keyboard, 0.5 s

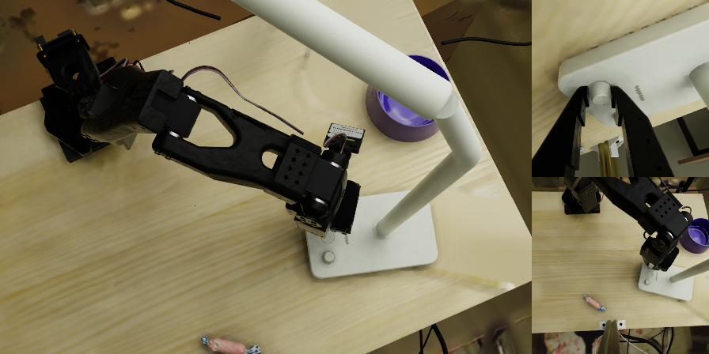R 68 822 117, 8 100 -3, 96 -8 -26, 11. Camera 850, 0 98 19, 100 0 0

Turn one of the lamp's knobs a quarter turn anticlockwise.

> w2 k1 q19 j1 x5
